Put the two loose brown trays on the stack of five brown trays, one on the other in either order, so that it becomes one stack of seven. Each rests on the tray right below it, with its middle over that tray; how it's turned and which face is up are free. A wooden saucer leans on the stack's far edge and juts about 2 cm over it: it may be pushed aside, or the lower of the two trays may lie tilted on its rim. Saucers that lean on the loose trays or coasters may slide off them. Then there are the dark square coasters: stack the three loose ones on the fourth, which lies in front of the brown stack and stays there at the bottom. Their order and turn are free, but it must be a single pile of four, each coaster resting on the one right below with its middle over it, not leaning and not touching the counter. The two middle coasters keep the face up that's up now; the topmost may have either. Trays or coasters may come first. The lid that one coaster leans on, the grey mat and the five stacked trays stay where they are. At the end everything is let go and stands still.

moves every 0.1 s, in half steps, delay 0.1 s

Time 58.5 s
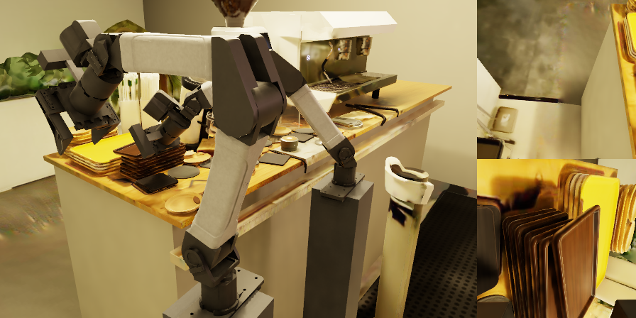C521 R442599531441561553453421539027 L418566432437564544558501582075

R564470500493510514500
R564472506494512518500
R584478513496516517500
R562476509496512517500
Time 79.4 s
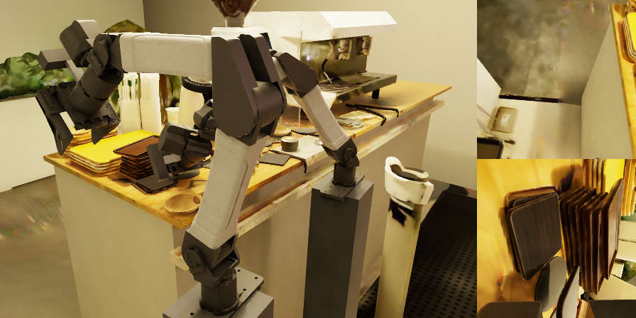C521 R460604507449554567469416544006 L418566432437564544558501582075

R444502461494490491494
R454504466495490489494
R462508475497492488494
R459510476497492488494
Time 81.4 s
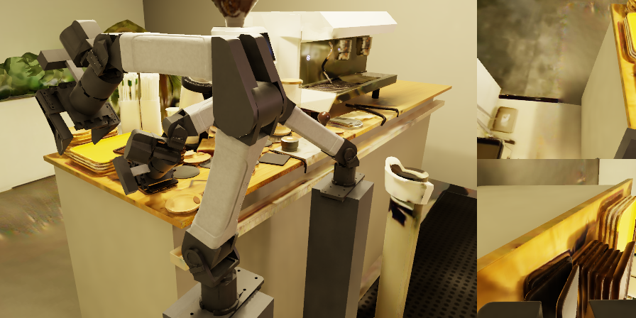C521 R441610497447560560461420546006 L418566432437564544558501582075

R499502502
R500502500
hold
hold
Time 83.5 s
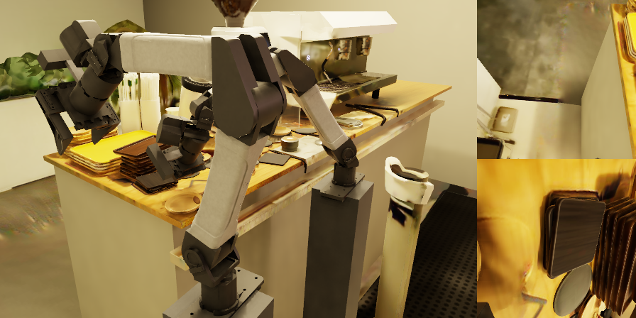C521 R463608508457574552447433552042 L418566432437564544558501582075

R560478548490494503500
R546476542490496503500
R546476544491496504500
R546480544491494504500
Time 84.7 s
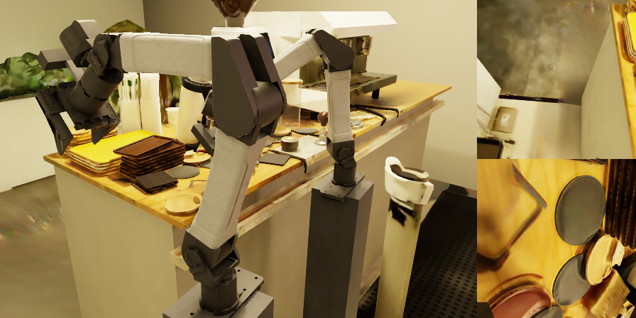C521 R489605533460581543442441557042 L418566432437564544558501582075

R563502552493492498500
R553500544494494500500
R550500543494492500500
R550504543494490500500
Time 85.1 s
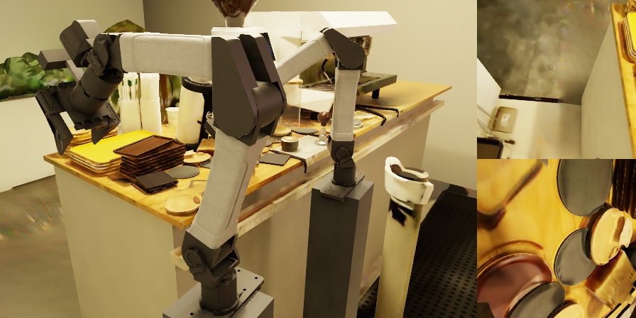C521 R497606541461583540441444558042 L418566432437564544558501582075

R561508550493490498500
R550506541496492499500
R545512540494488500500
R544518542490486503500
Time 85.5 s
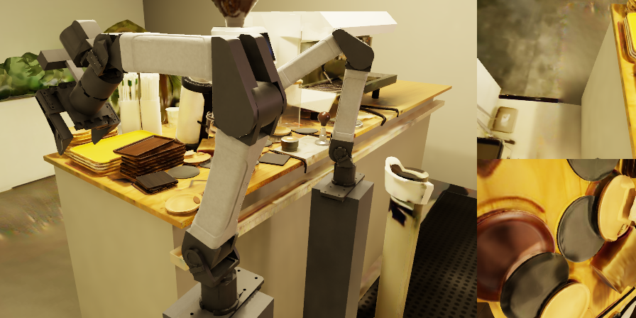C521 R506607550463585537439447559042 L418566432437564544558501582075

R549522545488484503500
R548524551492486502500
R536524542497484503500
R527524534499486504500
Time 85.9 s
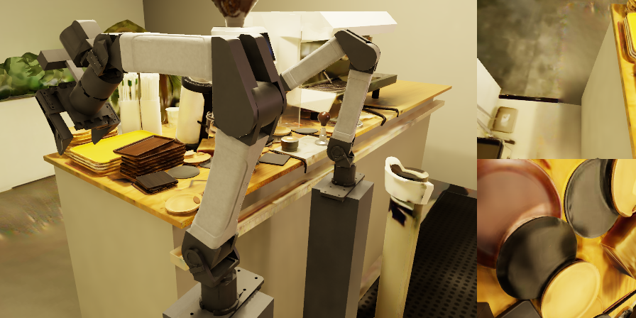C521 R514610559463587532437451561042 L418566432437564544558501582075

R524520527499488504500
R515512517501490504500
R511514510501492502500
R511518503500494500500
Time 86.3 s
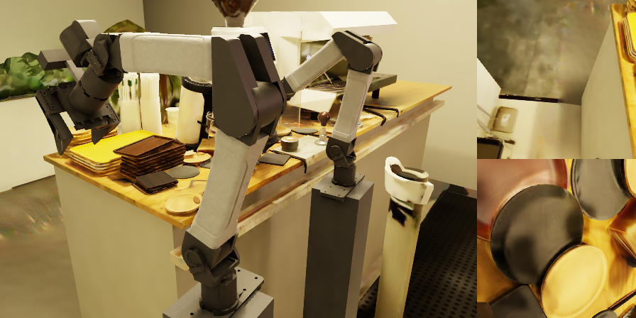C521 R518613565461587530436451559042 L418566432437564544558501582075

R517524502
R521526501498498494500
R521526501
R519524501
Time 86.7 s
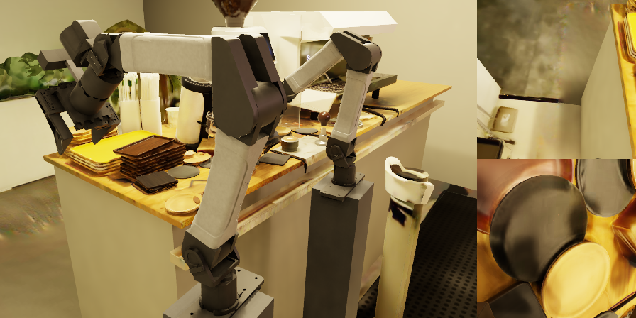C521 R519615566461587529434451558042 L418566432437564544558501582075

R521524501499500496500
R520522497
R515518496
R513514495
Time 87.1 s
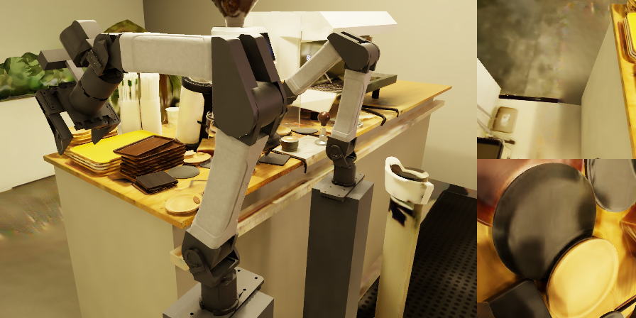C521 R520617567463588529433453557042 L418566432437564544558501582075

R511512495
R511512493
R511512493
R511510493
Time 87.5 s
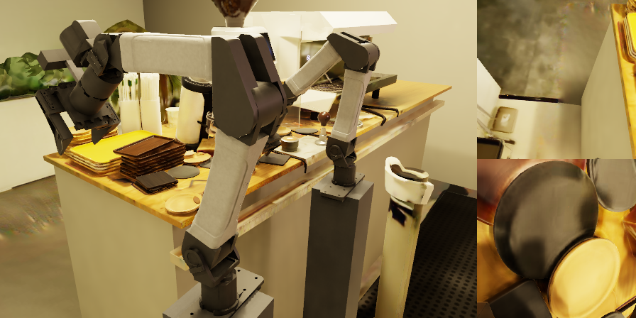C521 R520618567463588529433452557042 L418566432437564544558501582075

R507504496
R507504494
R507504494
R507504494
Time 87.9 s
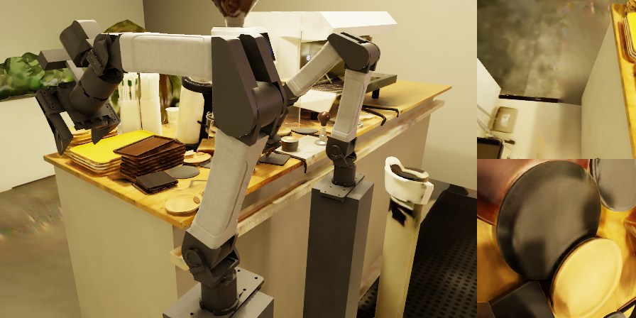C521 R521618567462588530433452557042 L418566432437564544558501582075

R507506494
R507504496
R529516476491502488532
R548524461487502481532
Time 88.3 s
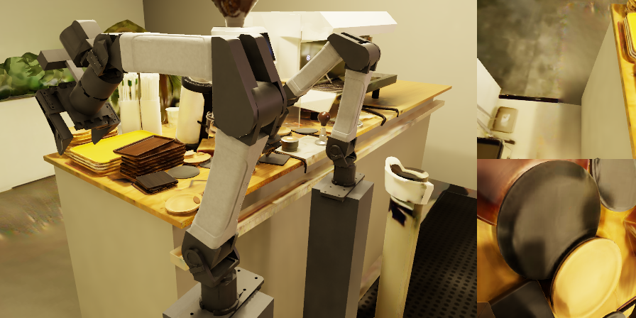C521 R520617567461587530434451556047 L418566432437564544558501582075

R552530455484502477522
R565542446481502474500
R568540445481504476500
R574538442484504479500
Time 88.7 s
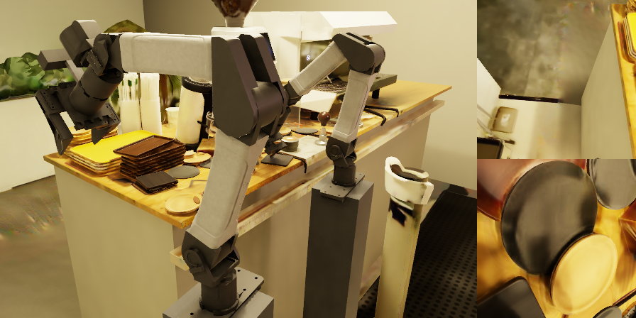C521 R522616566461587531434450556072 L418566432437564544558501582075

R574536442487504481500
R568536443487502483500
R563536447488502485500
R555536451488502485500
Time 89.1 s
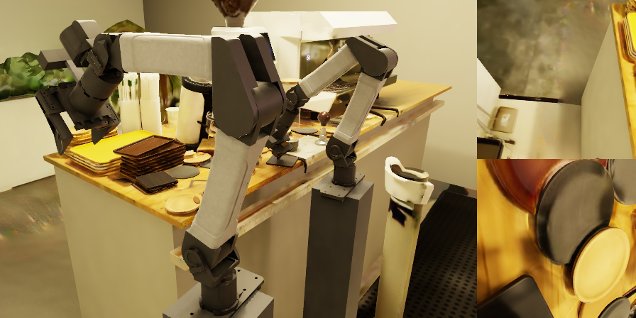C521 R528616562460586533435449556072 L418566432437564544558501582075

R549536456487502483500
R545536459487502483500
R545536459487502483500
R549536456487502483500
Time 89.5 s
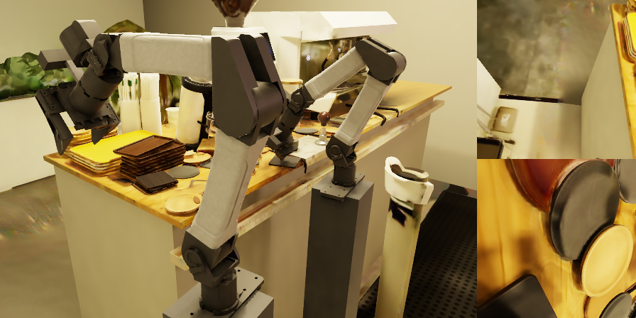C521 R530615560459585534436447555072 L418566432437564544558501582075

R551538456487502483500
R547538459485502483500
R544538462485502481500
R539538465485502481500
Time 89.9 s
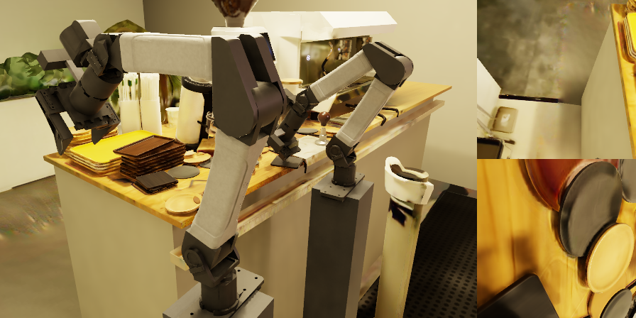C521 R532615559458583536436445554072 L418566432437564544558501582075

R537538466485502481500
R537538468485502481500
R537538468483502482500
R537538468483502482500
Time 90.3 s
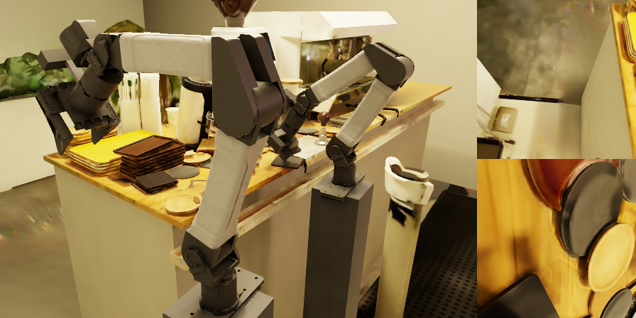C521 R532615558458583536436445554072 L418566432437564544558501582075

R537538468483502482500
R537538468483502482500
R518516483490502492500
R499494498499500502500
R495474497499500504500
R493454498502500506500
R516454483502494506500
R534456473503490505500
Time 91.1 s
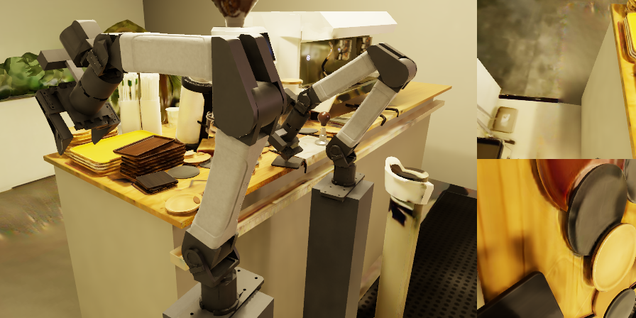C521 R534615557458584534436446554073 L418566432437564544558501582075

R542466471503488505500
R557502465499484498500
R564530461496482491500
R560538462496480491500
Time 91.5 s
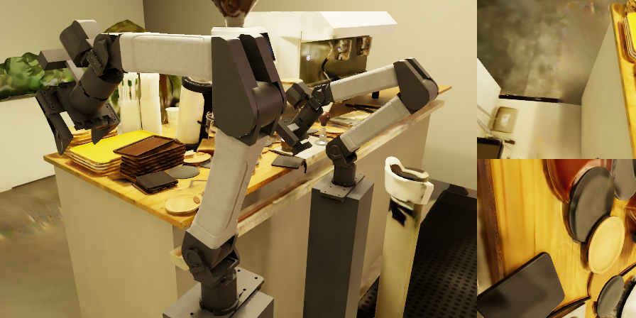C521 R541610553453581535438441551073 L418566432437564544558501582075

R534522471496480493500
R510520483499480496500
R494522493501482498500
R493526498502484499500
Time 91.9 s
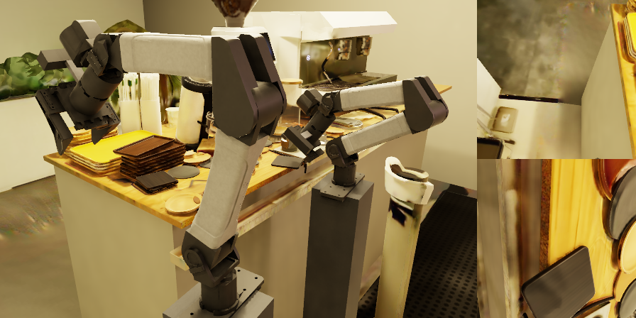C521 R548616549454583531433444549073 L418566432437564544558501582075

R489516507505488503500
R483500515510490506500
R478494518513490509500
R480494518513490509500
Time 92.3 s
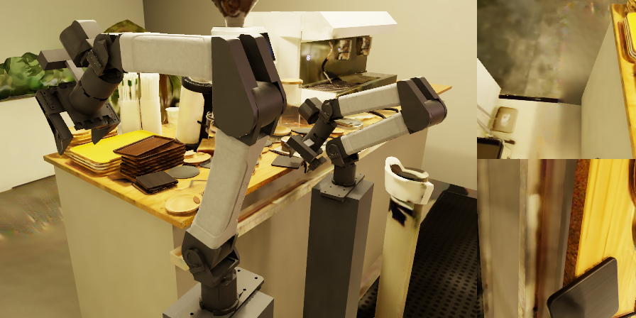C521 R550622547455585526429448548073 L418566432437564544558501582075

R482494519510492508500
R482494519510492508500
R480488520510492508500
R480484518510494508500
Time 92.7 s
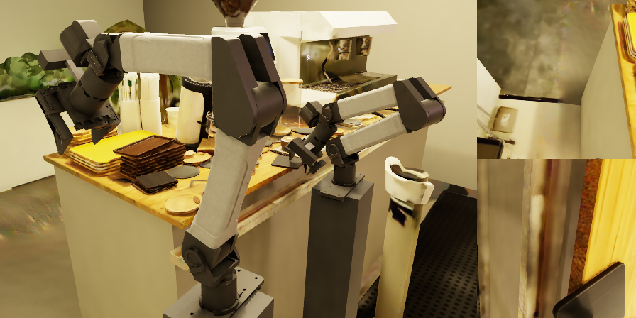C521 R549625547454585525429447547073 L418566432437564544558501582075

R482478517512496507500
R482478517512496507500
R486478516510498506500
R486480516510498506500
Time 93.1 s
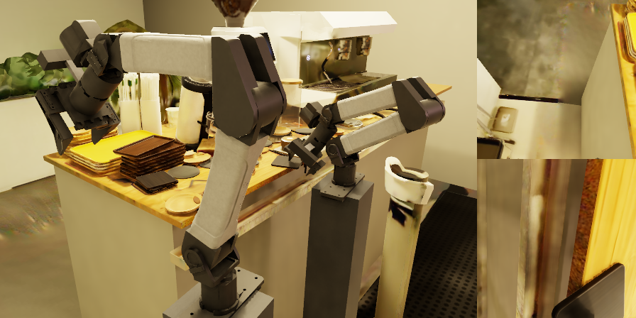C521 R549625548452584525429446545073 L418566432437564544558501582075

R488482516509498504500
R491484513507498502500
R494488508
R495490505
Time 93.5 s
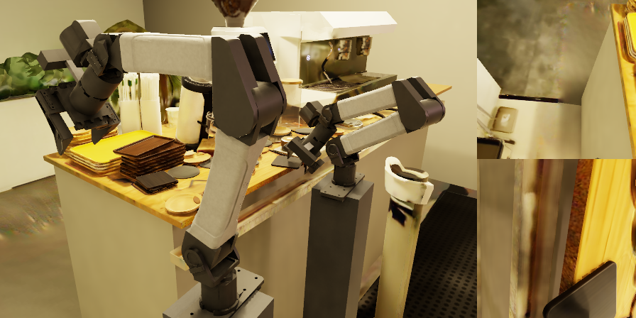C521 R548624549451583527430444544073 L418566432437564544558501582075

R497490505
R497490505
R499492504
R501496502
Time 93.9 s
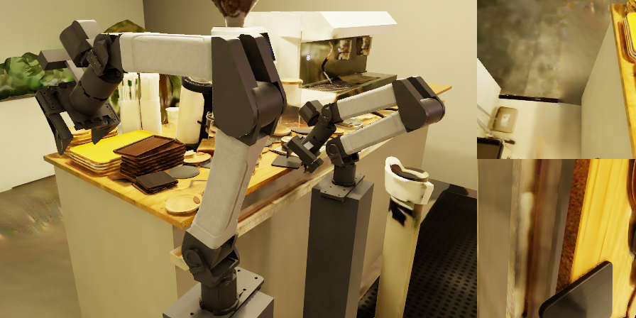C521 R547623549451582528429443543073 L418566432437564544558501582075

hold
hold
hold
R501502498500502500460
R501504496498502501460
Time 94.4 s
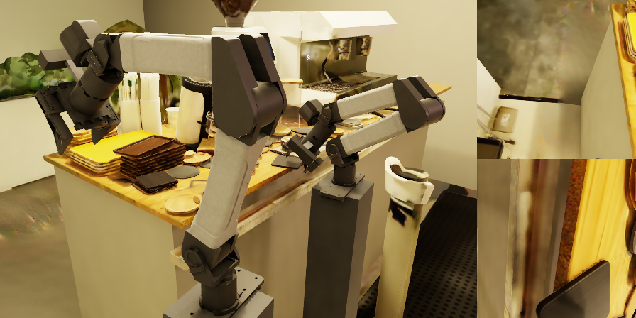C521 R547622550450582528429443542067 L418566432437564544558501582075

R501504496498502501460
R503506495498502501462
R503506495498502501483
R505508495498502499486
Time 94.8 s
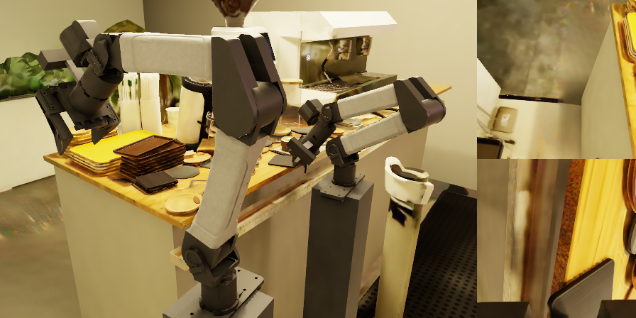C521 R547622550450582529430442541014 L418566432437564544558501582075

R506512492495502497488
R506512492495502497488
R503496495500502508488
R501480496506502517490
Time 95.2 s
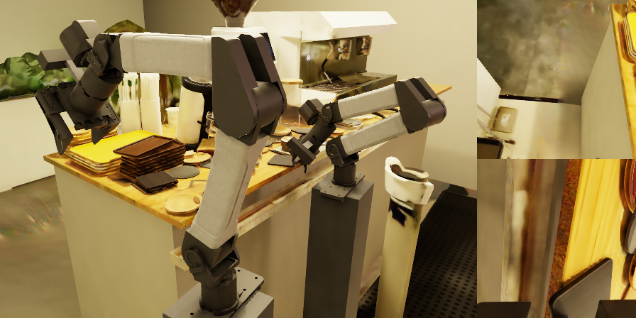C521 R546621550449581530430441541013 L418566432437564544558501582075

R496462501513502528490
R490456503515498535490
R486460502514496538493
R480464501514492538493
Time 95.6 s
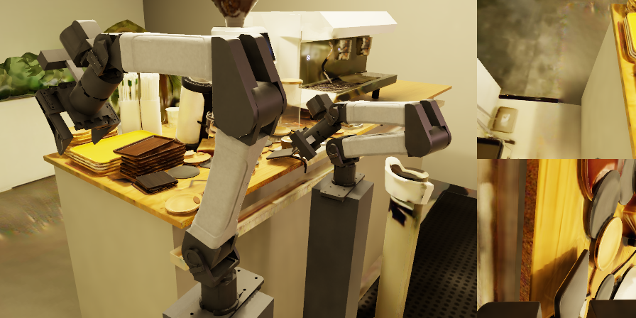C521 R546612553439568541442426535007 L418566432437564544558501582075

R458466496511488526494
R441466495505488517494
R450476497503492510494
R476476512504504509494
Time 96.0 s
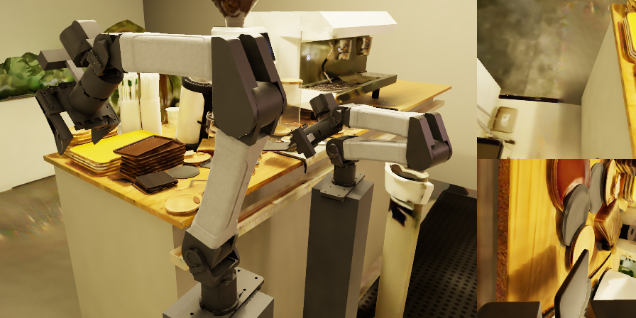C521 R540608551429559537449420530007 L418566432437564544558501582075

R496470526511510510494
R500472523511508510494
R498476517508506508494
R497478513508504506494
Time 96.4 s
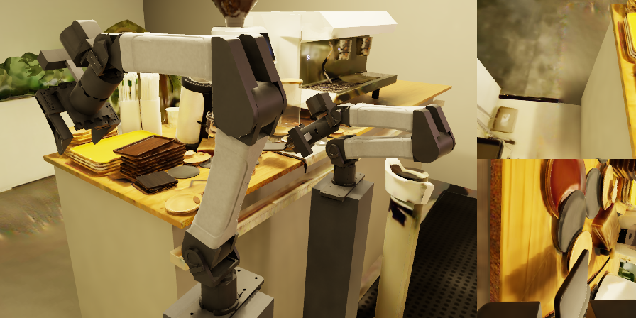C521 R539607551429558539450419531007 L418566432437564544558501582075

R497480511507502504494
R496484507505500503494
R497488505
R499492502
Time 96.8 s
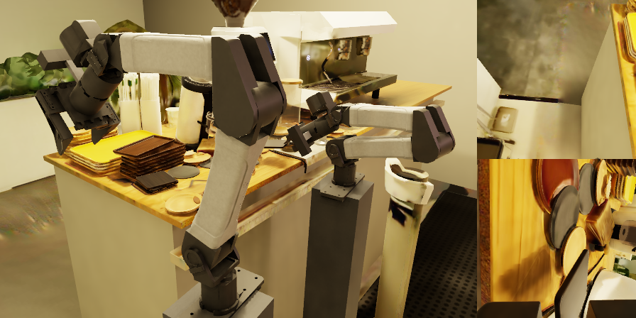C521 R538606553428556541452417529007 L418566432437564544558501582075

R498496501
hold
R499502496
R499502496
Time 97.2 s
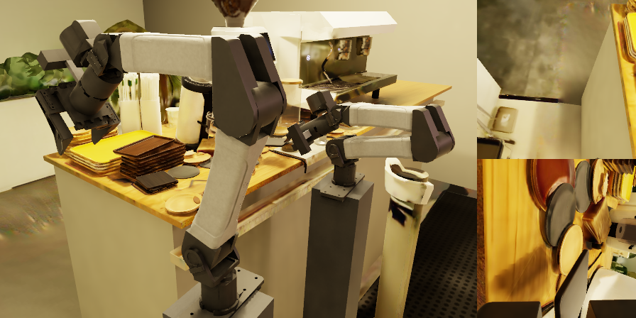C521 R538605553428555542453417529007 L418566432437564544558501582075

hold
hold
R499502496
hold
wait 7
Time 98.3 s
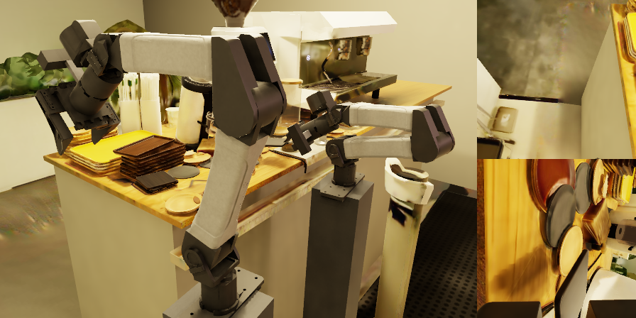C521 R538605553428555541453417529007 L418566432437564544558501582075

hold
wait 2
R476494486500504500494
R449486472498506501494
R440482468499510502494
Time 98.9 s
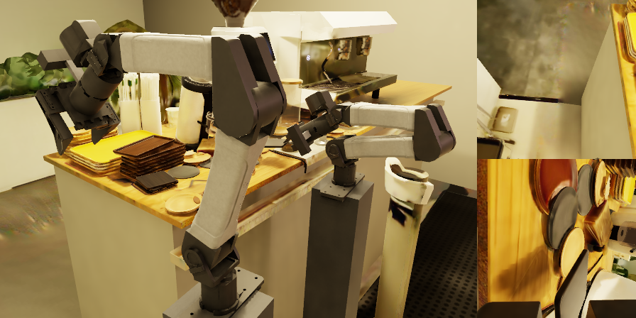C521 R536605550427557538450418528007 L418566432437564544558501582075

R447478485500528506494
R450472497503540510494
R438470493503540512494
R456468505505536517494
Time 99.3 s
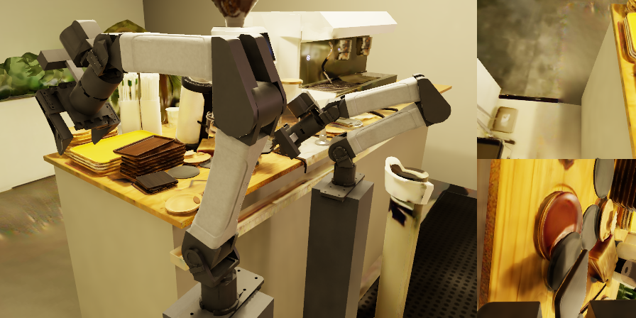C521 R525606541431564534443423528007 L418566432437564544558501582075

R452466504506536521494
R445468494504532522494
R426472476502526516494
R442478484500522516494
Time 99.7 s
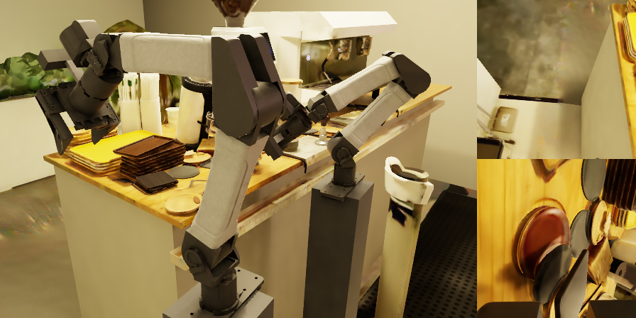C521 R516605538434563541445423531007 L418566432437564544558501582075

R448480484500524516494
R444480482500524516494
R427488467499520513494
R446490477499518513494
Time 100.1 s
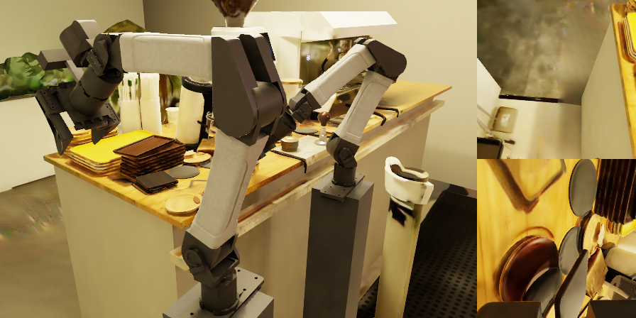C521 R506604533436563545448422535007 L418566432437564544558501582075

R451490478499518513494
R446492475501518510494
R433498464502518506494
R454502475501516504494
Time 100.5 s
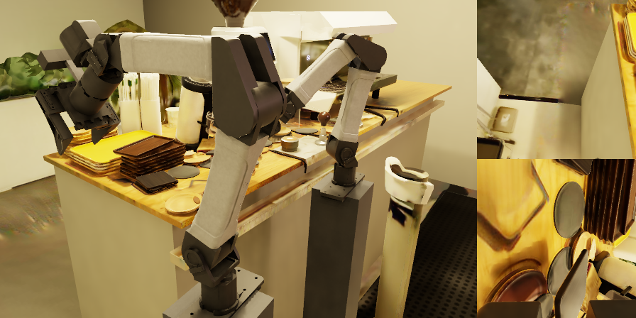C521 R495602527436561547452421538007 L418566432437564544558501582075

R461504477501516502494
R461506479502518499494
R444508467503516497494
R462510475504514499494
